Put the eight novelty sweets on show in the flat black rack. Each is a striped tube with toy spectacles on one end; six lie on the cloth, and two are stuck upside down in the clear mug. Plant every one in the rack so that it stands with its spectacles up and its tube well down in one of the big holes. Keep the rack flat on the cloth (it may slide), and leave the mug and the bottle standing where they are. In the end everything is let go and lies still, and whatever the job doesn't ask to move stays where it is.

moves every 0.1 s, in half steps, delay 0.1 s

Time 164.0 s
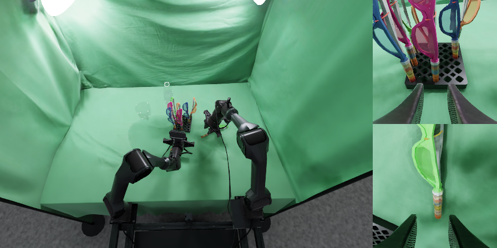C557 R528744393475597498540509409028 L489741389514538591598504483028

R496558500490500498500 L460456490490536494500
R490568498488498495500 L454458498490532494500
R490552500492498498500 L450464504492526498500
R490532502 L452470504494520502500
R490516504500498500500 L458478504494516504500
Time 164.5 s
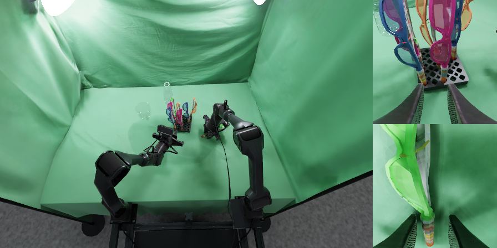C557 R528755392477597490540500408028 L478731389534543584593498463028

R490510504 L472486503496510502500
R492510502 L476492501498506502500
R492510500 L478494499498504502500
R492510500 L476494499
R492510498 L480494499498502502500
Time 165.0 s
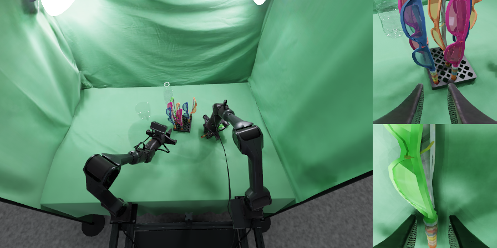C557 R528755393477597490540500408028 L473729389536545582592499460028

R494510498 L482494499
R496510498 L482496499500502504500
R496508498 L482496501
R496508498 L486496501
R496508498 L492496502
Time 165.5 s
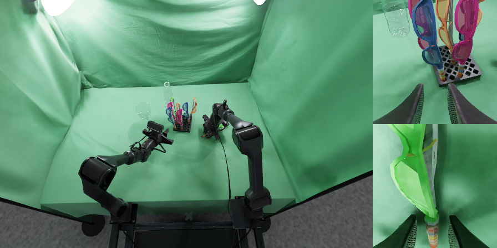C557 R528755393477597490540500408028 L470728389536546581592500460028

R496508498 L496498500
R498508498
R498508498
R498508498
R498508498
R498508498
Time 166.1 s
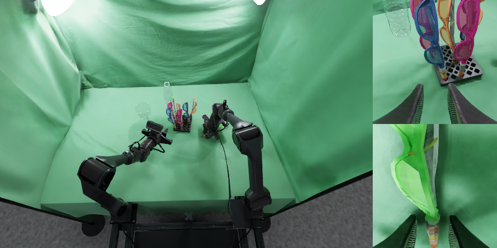C557 R527755393477597490540501409028 L469728389536546581591500459028

R498508498
R498508498
R498508498
R498508498
R498508498
R498508498
R498504498498500500472 L500476500
R498500498498500500472 L500450500
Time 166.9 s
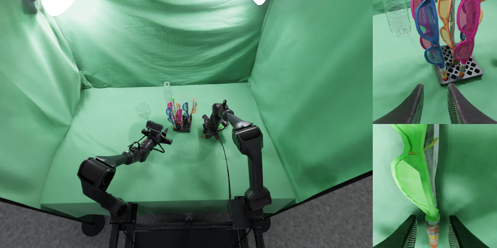C557 R527755393477597490541501409015 L469728389536546581591500459028

R500500498498500500485 L500430502
R502500498498500498491 L500420506
R500494498508496504491 L500444506
R500484498516492509491 L500470506
R496476500527484513491 L500490504
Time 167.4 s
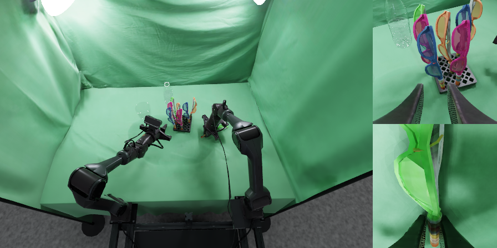C557 R526755393475597493541504409010 L469717389537546581591501458028

R494468500535480516491 L500492506
R492462502541478516491 L500490506
R490456506545476514491 L502490506
R488456507548476510491 L502492504
R486456507548476506491 L502494504
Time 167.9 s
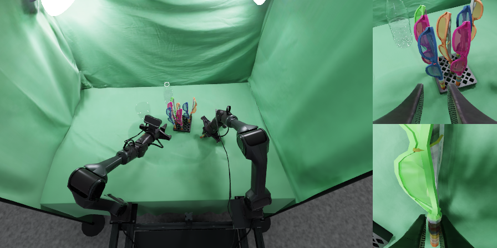C557 R524752392466593512552530420009 L469716389536546581591500459028

R486458507548476500491
R486460507548476498491
R486460507548476494491
R486460507548476492491
R486460507549476488491
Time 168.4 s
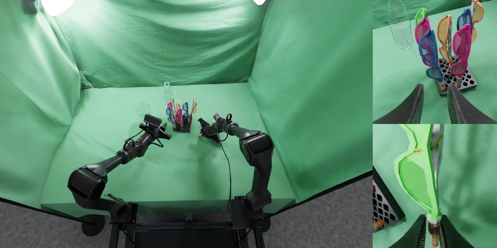C557 R520748392463587533565550442009 L469716389536546581591500459028

R486462507549476484491
R486462507547478482491
R486462507547478480491
R486462507545480478491
R486462507543480476491
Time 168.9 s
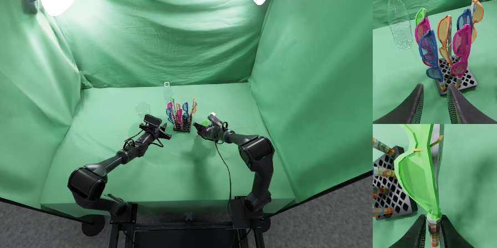C557 R517745393467579552579553469009 L469716389536546581591500459028

R486462507543482474491
R486462507541482472491
R488464507541484470491
R488466507539484468491
R486468507538484466491
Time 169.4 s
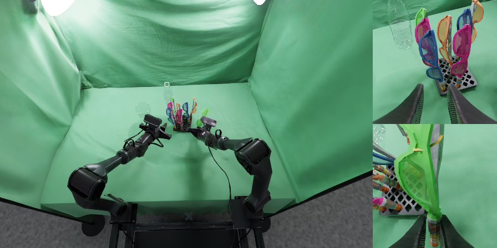C557 R512741393473568568590542493009 L469716389536546581591500459028

R486472507536486464491
R486476507534488461491
R483474511534490461491
R479472515534492461491
R473466521534494461491
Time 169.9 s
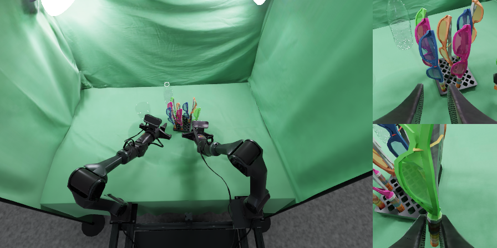C557 R508740394483559579598516509009 L469715389536546581591500459028

R475470525527496475491
R481476527519500487491
R485480527512500497491
R487480525508502498491
R487480523508500500491
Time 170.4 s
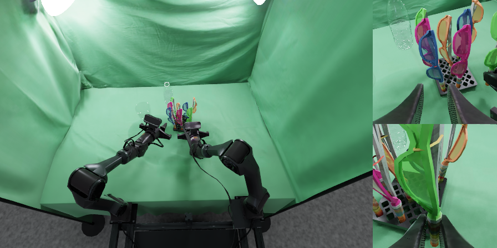C557 R505740397489552585599502511009 L469715389536546581591500459028

R487480523508500500491
R487480523508500500491
R487478519506500500491
R491476514506500500491
R496476510
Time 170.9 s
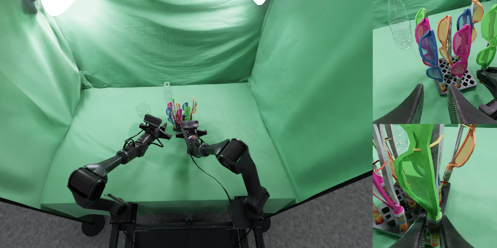C557 R503740400490551586599501511009 L469715389536546581591500459028

R498478508
R498478510
R496478510
R498480508
R500484506
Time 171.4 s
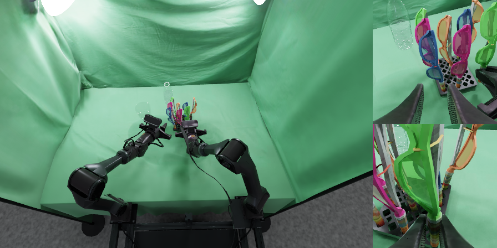C557 R502739400490550586599500511009 L469715389536546581591500459028

R500486504
R500490502
R498494502
hold
hold
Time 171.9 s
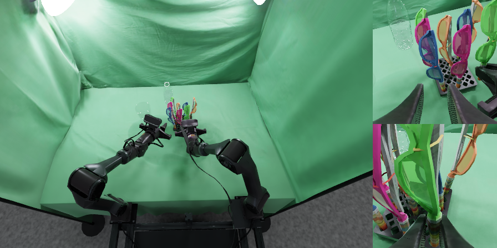C557 R502738400490549587599501511009 L469715389536546581591500459028

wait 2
R499510516500502500491
R499520532500506500491
R500536538498506500491
R504548534496506496491
R507552522494504496491
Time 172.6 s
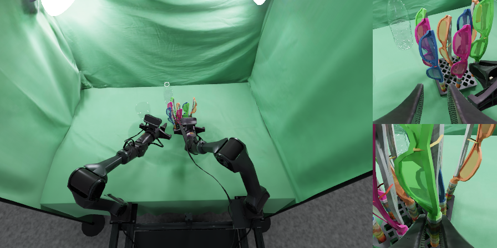C557 R501741405492548587600501509009 L469715389536546581591500459028

R505548512494502496491
R496536504
R488528501
R496518502
R510516500
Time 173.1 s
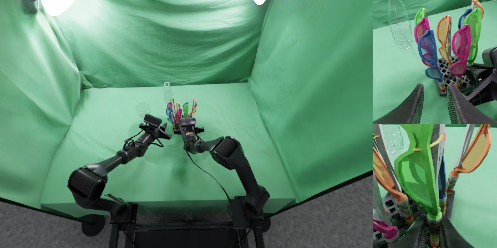C557 R500745408493549587600500508009 L469715389536546581591500459028

R522516499496504498491
R526516497496504498491
R518516497
R506514498498500498491
R500510500
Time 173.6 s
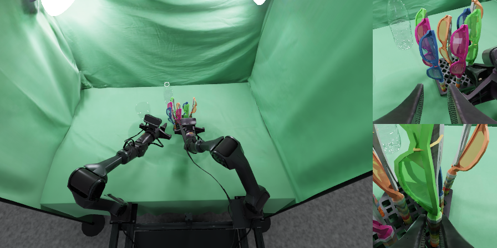C557 R501746408494550586600499507009 L469715389536546581591500459028

R500510500
R500510502498502500491
R500510504
R500512500508502502491
R502514494518502503491
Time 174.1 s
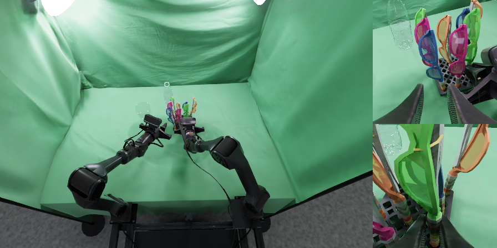C557 R501746408494549587600499507009 L469715389536546581591500459028

R504518490524502503491
R503522486526500501491
R503520488514498499491
R502516490504498498491
R502514494492498498491
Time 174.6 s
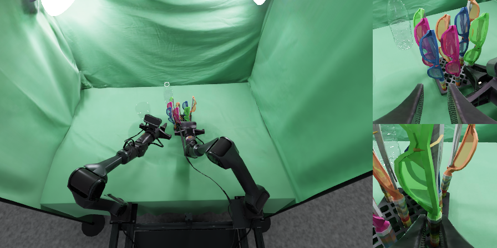C557 R502746408494536593600500506009 L469715389536546581591500459028

R502512496486500497491
R502512494486500497491
R502512494490500500491
R502510496494500502491
R502510496
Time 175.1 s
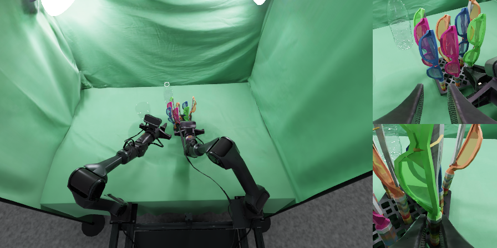C557 R501747408494539592600499507009 L469715389536546581591500459028

R502510496
R502508498
R502506498
R504504498
R504504500
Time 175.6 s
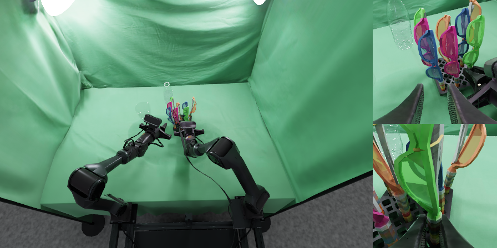C557 R501748407494541591600499507009 L469715389536546581591500459028

R504502500
R504502500
hold
hold
R502502498500500500519
R502502498500500500519
R500500500500500500515
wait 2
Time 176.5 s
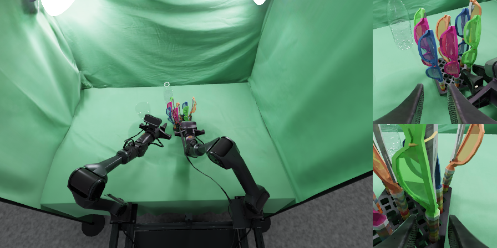C557 R501748407494541591600500507027 L469715389536546581591500459028

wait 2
R501486478
R502474454
R503454426
R502438408
R502422410
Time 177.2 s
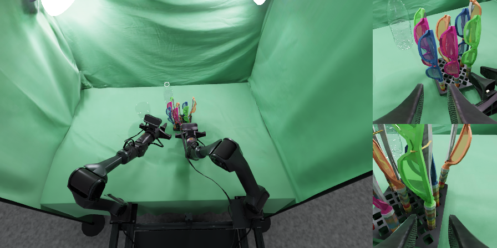C557 R502742398494542591600501506027 L469715389536546581591500459028

R504414420
R504442450
R503472474
R502496490
R502502494
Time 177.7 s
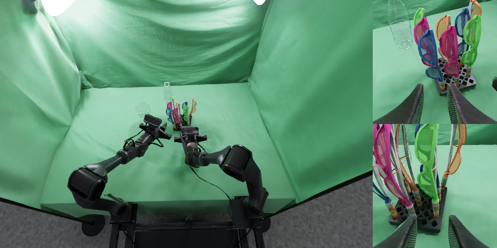C557 R503730389494541591600502506027 L469715389536546581591500459028

R500500496
R500500496
R500500496
hold
hold
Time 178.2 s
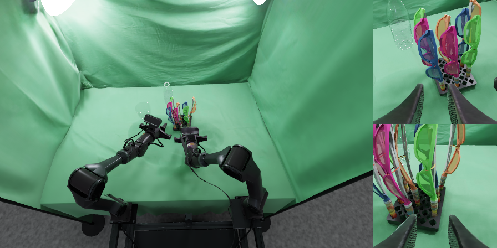C557 R503730388494541591600500506027 L469715389536546581591500459028

hold
hold
hold
hold
hold
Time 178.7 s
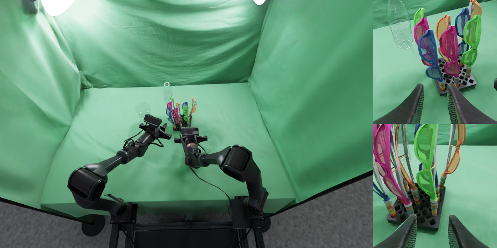C557 R503730388494541591600500506027 L469715389536546581591500459028

hold
hold
hold
hold
hold
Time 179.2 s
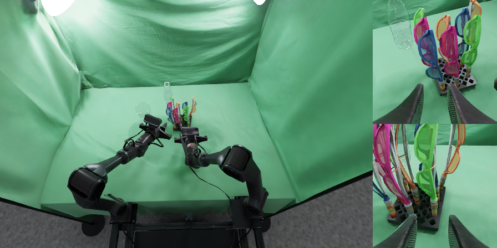C557 R503730388494541591600500506027 L469715389536546581591500459028

hold
hold
hold
hold
hold
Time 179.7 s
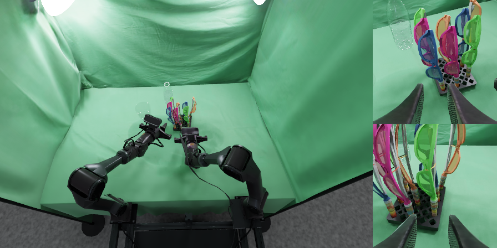C557 R503730388494541591600500506027 L469715389536546581591500459028

done
